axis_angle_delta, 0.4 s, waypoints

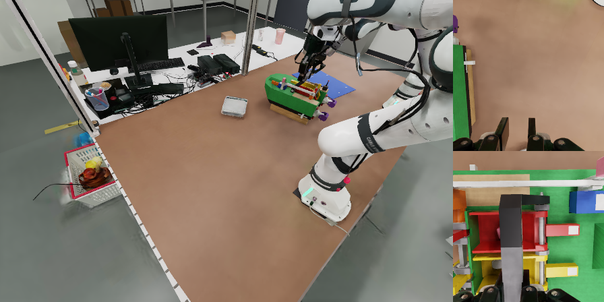R 438 56 234, 3 0 -100, 97 22 3, 19. L 336 348 353, 0 0 -100, -23 97 0, 24. Camera -50 1170 752, 47 -48 -74, -66 -75 7

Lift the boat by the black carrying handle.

right position: 0.0 0.0 4.4; gripper: 0.0
left position: 0.0 0.0 0.0; rotation: -0.11 -0.63 0.77 0.1; gripper: 2.4
